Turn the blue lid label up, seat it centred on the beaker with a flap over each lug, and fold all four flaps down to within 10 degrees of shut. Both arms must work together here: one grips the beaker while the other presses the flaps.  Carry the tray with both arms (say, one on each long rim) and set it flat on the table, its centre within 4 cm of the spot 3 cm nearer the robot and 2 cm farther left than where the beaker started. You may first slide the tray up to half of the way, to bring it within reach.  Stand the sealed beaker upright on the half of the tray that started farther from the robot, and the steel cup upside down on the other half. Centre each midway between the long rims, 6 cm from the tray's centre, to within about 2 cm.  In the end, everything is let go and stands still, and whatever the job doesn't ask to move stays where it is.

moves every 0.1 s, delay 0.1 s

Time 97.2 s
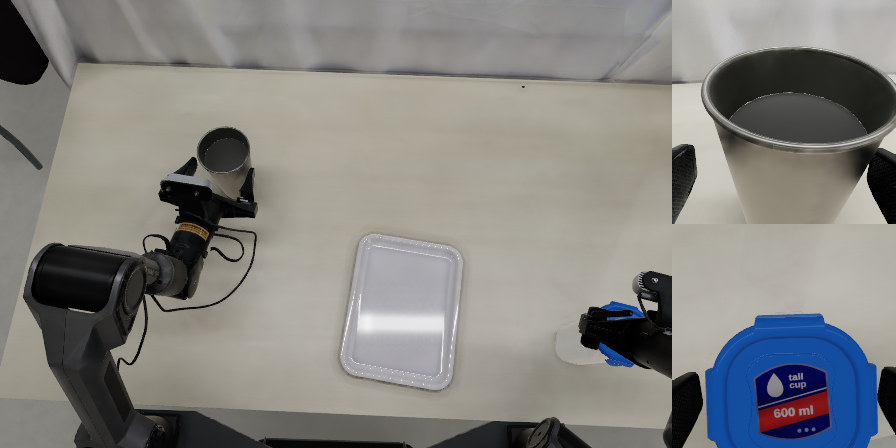C570 R604688280509594534597500474098 L450704353517528594598500482098

R500506499 L505505509
R500506499 L505505508
R500506499 L505505507499501500500
R500505500 L505505507
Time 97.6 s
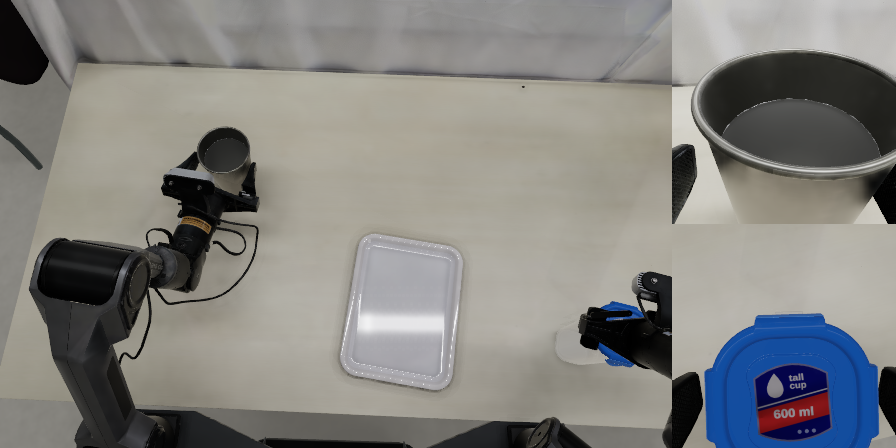C570 R604689280509594534597500475098 L450705356517527595598500482098

R500503500 L505504504
R500502500 L504503502
L504503500
L504503500
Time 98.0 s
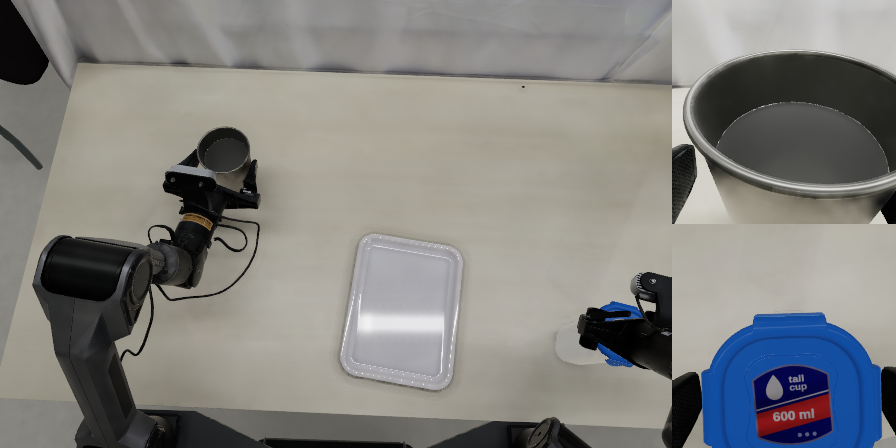C570 R604689280509594533597500475098 L451705357518527595598501482098

L504503500
L504502500
L503502500
L502501500
R500500500500500500471 L502501500500501499461
R500500500500500500471 L501500500500501499461
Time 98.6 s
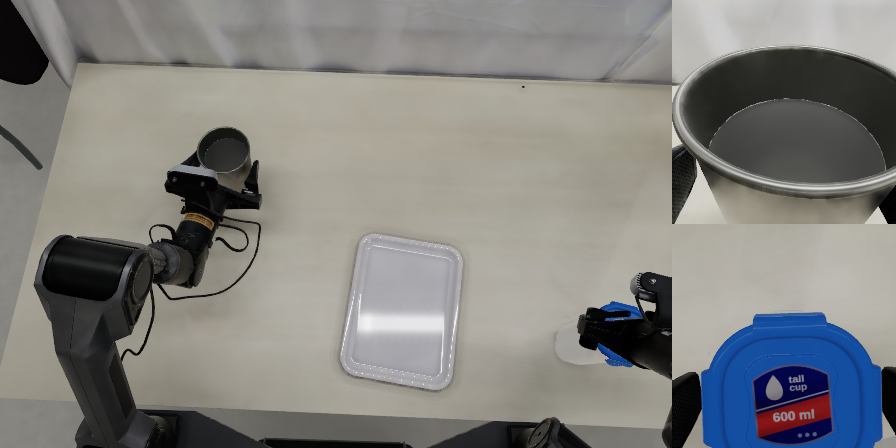C570 R604689280509594533597500475091 L451706357518528594598501481084

R500500500500500500480 L501500500501501499476
R500500500500500500480 L500500500501500499483
R500500500500500500480 L500499500501500499483
L500500500500500500483
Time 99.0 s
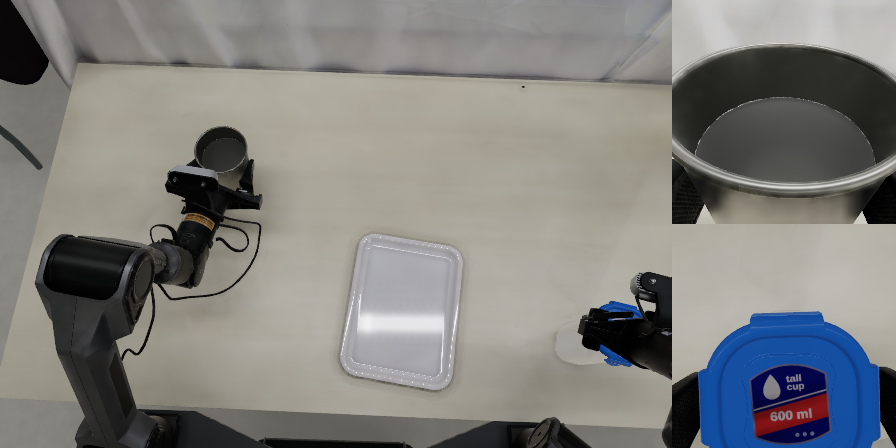C570 R604689280509594533597500475091 L452706357518528594598500481078

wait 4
R500494500 L501486500
R501488500 L502472500500500499490
R500478502 L509461498500499491490
R500470503501499500490 L517454495502497484490
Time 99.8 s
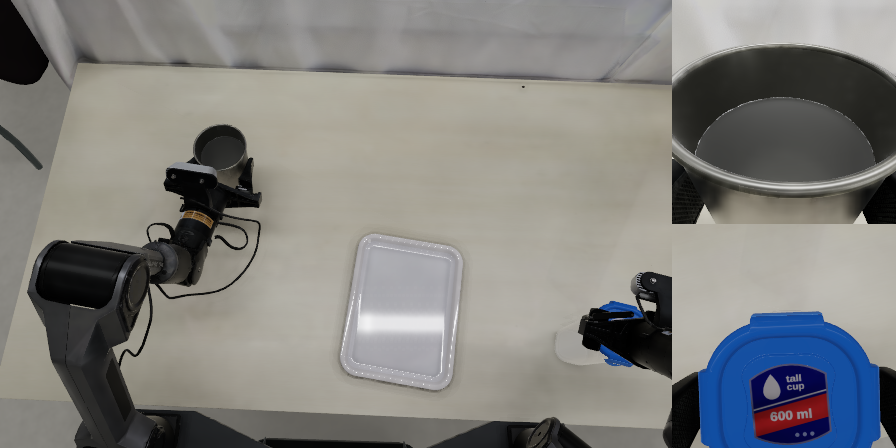C570 R604688280508594533597500475091 L452702357518529594598499481078

R496470510500496500490 L523461492501496478490
R491475515500492500490 L523470490500496476490
R487482521499490500490 L520477488499495475490
R485488522499489500490 L518478488499495475490
